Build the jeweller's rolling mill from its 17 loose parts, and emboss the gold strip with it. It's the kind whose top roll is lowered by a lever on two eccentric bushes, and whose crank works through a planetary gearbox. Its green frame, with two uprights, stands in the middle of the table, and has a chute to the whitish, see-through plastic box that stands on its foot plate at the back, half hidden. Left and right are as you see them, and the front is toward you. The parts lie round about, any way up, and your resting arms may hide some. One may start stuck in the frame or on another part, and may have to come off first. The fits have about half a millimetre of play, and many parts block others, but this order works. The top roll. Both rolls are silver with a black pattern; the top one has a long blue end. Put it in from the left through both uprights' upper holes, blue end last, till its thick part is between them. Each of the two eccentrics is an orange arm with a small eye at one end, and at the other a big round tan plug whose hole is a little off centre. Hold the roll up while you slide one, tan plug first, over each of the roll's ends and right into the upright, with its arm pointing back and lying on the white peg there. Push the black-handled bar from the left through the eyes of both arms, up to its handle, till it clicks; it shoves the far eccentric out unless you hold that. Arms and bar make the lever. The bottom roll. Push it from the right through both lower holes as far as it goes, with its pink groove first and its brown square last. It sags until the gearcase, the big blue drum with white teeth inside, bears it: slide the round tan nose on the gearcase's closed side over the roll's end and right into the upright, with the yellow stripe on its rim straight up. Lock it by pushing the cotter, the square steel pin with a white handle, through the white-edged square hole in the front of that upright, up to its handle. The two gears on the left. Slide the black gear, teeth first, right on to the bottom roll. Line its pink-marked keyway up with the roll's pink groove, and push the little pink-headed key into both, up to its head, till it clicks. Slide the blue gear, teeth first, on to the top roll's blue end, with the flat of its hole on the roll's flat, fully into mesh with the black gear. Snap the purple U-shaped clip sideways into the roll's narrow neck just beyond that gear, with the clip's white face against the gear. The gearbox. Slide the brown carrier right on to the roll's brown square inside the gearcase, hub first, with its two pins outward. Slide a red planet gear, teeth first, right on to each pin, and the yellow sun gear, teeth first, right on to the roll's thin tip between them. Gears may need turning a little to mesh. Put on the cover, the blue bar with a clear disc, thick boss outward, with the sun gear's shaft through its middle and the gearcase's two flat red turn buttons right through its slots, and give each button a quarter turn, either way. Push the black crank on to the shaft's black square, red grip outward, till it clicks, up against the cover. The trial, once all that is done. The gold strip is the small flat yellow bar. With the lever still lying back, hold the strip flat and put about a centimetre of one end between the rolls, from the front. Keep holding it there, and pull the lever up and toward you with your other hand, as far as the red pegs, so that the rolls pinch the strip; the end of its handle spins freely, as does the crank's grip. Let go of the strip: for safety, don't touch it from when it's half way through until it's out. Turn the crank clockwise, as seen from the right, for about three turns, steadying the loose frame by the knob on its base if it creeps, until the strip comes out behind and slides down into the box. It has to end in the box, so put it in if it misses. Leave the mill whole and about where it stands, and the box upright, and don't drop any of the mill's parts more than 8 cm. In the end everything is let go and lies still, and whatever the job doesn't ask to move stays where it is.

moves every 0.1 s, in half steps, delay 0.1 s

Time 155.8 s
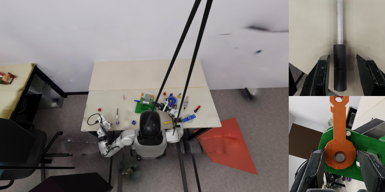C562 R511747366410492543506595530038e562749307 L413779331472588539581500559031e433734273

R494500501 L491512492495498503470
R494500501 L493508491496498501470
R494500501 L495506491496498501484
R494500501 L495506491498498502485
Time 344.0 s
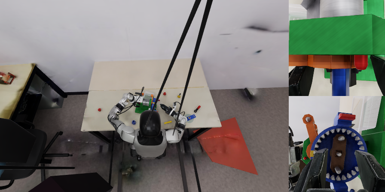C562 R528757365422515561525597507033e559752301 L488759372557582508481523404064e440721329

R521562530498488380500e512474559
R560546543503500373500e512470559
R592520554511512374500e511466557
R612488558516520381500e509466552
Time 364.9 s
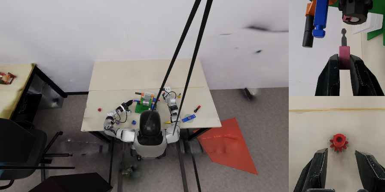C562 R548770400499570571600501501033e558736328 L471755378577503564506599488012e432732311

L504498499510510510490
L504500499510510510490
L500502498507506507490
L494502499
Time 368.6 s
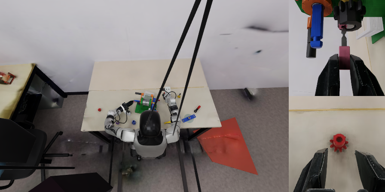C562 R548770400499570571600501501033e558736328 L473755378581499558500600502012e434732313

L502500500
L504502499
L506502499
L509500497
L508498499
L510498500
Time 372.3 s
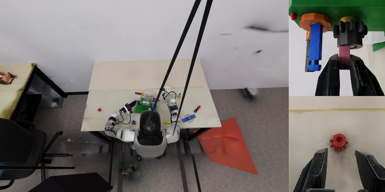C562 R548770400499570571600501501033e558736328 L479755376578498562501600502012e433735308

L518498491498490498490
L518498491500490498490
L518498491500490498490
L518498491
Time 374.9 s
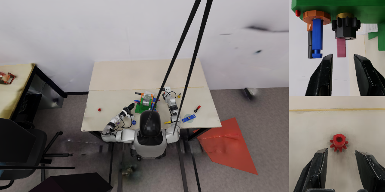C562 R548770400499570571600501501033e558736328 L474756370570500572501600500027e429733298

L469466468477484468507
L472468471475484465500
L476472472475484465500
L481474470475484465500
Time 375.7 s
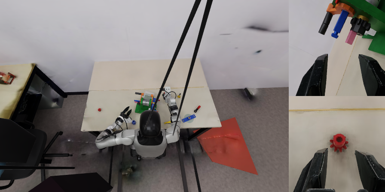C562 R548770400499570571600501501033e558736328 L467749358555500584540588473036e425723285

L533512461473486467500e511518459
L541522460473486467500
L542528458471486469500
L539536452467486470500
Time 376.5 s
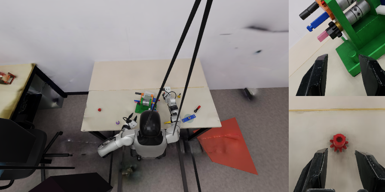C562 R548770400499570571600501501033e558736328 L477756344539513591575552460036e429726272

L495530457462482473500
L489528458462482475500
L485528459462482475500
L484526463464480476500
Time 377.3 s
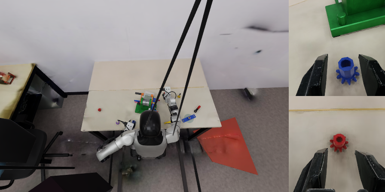C562 R548770400499570571600501501033e558736328 L472765333526540588593515466036e430721266

L501526482484490489500
L503526482486492489500
L505528483485492491500
L505528483485494491500
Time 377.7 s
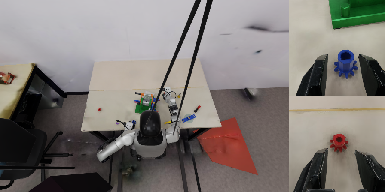C562 R548770400499570571600501501033e558736328 L472767333524543587595508470036e431722266

L505528483485494491500
L503526482487494494500
L505518485490496496500
L505512485492498499500e498498502
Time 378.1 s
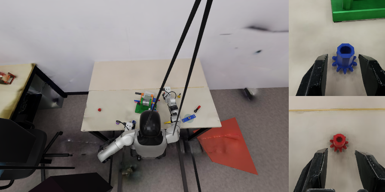C562 R548770400499570571600501501033e558736328 L472770332522547586596503473036e432723265

L505510485494500499500
L506508487494500497500
L506506489
L504508487
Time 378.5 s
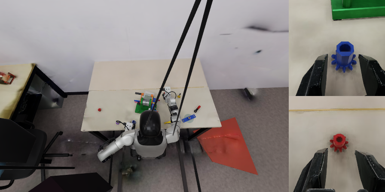C562 R548770400499570571600501501033e558736328 L472771332522547585596503473036e431723266

L504508487
L504508487
L504508487
L504508487
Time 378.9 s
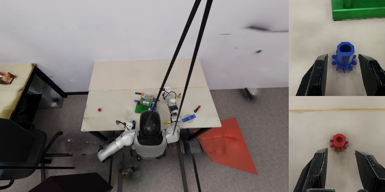C562 R548770400499570571600501501033e558736328 L472771332522547585596503474036e431723266

L504508487
L504506487
L506506487
L506506487
L506506487
L506506487
L506506487
L506506487
L506506487
L504506489
L503504492
L503502496
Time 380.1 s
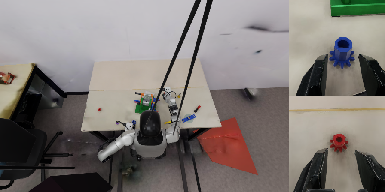C562 R548770400499570571600501501033e558736328 L472772331523549584596501473036e431723266

hold
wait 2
L504508511
L506514521
L506518525
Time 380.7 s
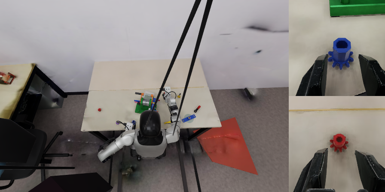C562 R548770400499570571600501501033e558736328 L473772332523548585596501473036e432724266

L502518513
L502516511
L502514511
L502514513498502502500
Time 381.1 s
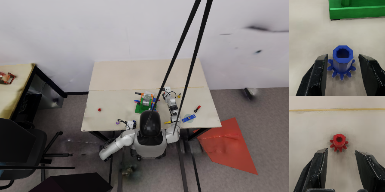C562 R548770400499570571600501501033e558736328 L474774335523548585596502473036e432729268

L500514512
L502514513
L502514513
L500510510
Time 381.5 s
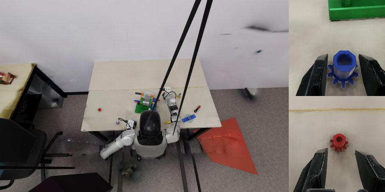C562 R548770400499570571600501501033e558736328 L475776338523549584596502473036e433731270

L499506504500500500464
L500504502500500500464
L500502502500500500479
L500502502500500500480
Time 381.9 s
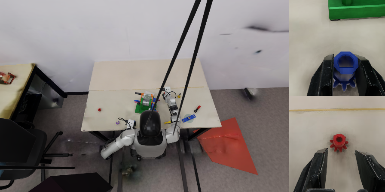C562 R548770400499570571600501501033e558736328 L475776338523549584596502473022e433732271

L498502502500500502479
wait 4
L500488500
L500476500
L502462500
L502458502
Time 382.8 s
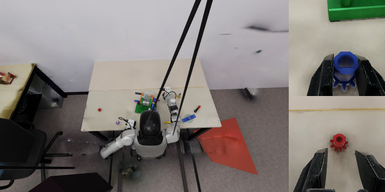C562 R548770400499570571600501501033e558736328 L475774338523550584596503472022e432731271

L481470525502504498490
L463484550502510498490
L448494566504512499490
L456496555504506499490
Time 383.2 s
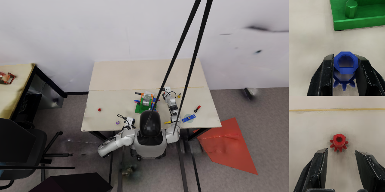C562 R548770400499570571600501501033e558736328 L471771344528550582594503466022e428727275

L452496555504506499490
L449496560504510499490
L440496569504510501490
L448494556504506501490
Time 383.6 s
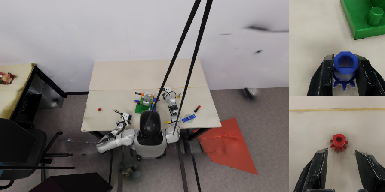C562 R548770400499570571600501501033e558736328 L463772353534550580592502460022e426725281

L455494549504504501490
L460492544504504501490
L462490544506504503490
L464492534504504503490
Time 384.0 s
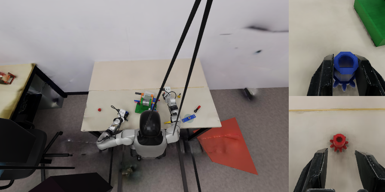C562 R548770400499570571600501501033e558736328 L458773358537550578590501457022e426726285

L470492531
L473492526504502501490
L478490525
L478490525504500501490
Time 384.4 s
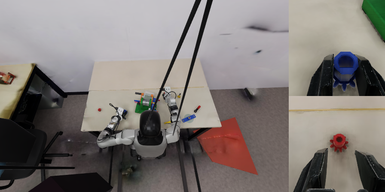C562 R548770400499570571600501501033e558736328 L454774362539551577589501454022e426726288

L480486525
L480488525504500501490
L482488521
L485488518
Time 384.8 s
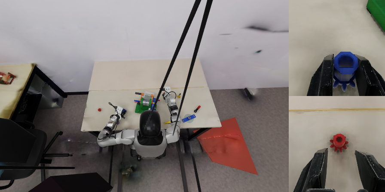C562 R548770400499570571600501501033e558736328 L453773364540551576588501452022e426727289

L488488512
L490486512506498501490
L492484513506498501490
L492486513506498501490
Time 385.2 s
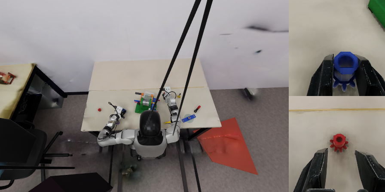C562 R548770400499570571600501501033e558736328 L453774364541552575588501452022e426727290

L492486513506498501490
L491484515506498501490
L491484515506498501490
L489484514506498501490
L490484512506498501490
L490484512508498501490
L489484514508498501490
L489484514508498501490
L490486512506496501490
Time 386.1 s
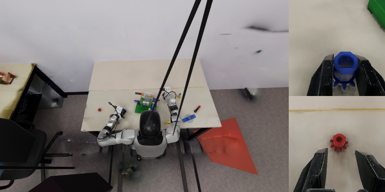C562 R548770400499570571600501501033e558736328 L452774364541551576588501452022e426727290

L492484513506496501490
L492484513506498501490
L494486513506498501490
L492486513506498501490
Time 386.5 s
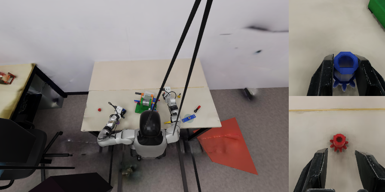C562 R548770400499570571600501501033e558736328 L453774364541551576588501452022e426727290

L492486513506498501490
L492486513506498501490
L490484512506498501490
L490484512506498501490
L490484512506498501490
L489484514506498501490
L489484514506498501490
L492486513506498501490
L492486511506498501490
L494486511506498501490
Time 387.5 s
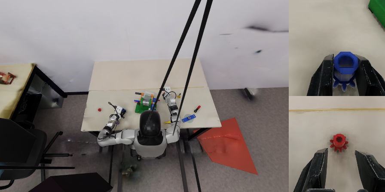C562 R548770400499570571600501501033e558736328 L452774364541551576588501452022e426727290

L492490511506498501490
L494496511506498501490
L494500511506498501490
L494502509
L492504509
L494504509
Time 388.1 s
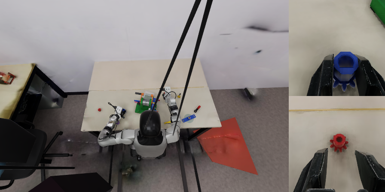C562 R548770400499570571600501501033e558736328 L452775365540550576588500453022e426728290

L494504509
L494504509
L494500509
L495500505
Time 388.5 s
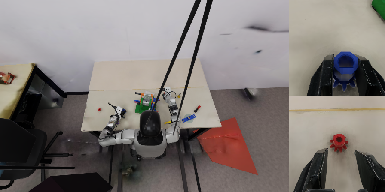C562 R548770400499570571600501501033e558736328 L452776365541549577588501453022e427730290

L500500500500500500490
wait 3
L500498502
L499494504502500500490
L499494504502500500526
L497494504502500500526
L497494504502500500521
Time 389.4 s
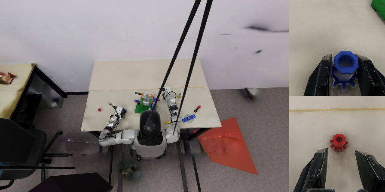C562 R548770400499570571600501501033e558736328 L452776365541549577588501453034e427730290

L499494506
L497494506
L497492506
L497492506
L489484492
L481476479
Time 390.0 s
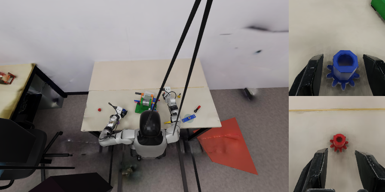C562 R548770400499570571600501501033e558736328 L452777364541550576588501452046e427729289

L479464470
L480454476508500499500
L480454476509500497500
L479454478511500498500
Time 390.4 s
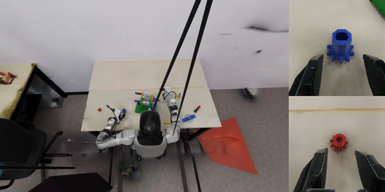C562 R548770400499570571600501501033e558736328 L448774356540552575588501452046e425723284

L471456477513514506500
L466460474515528517500
L456462474518536523500
L456470470516538525500
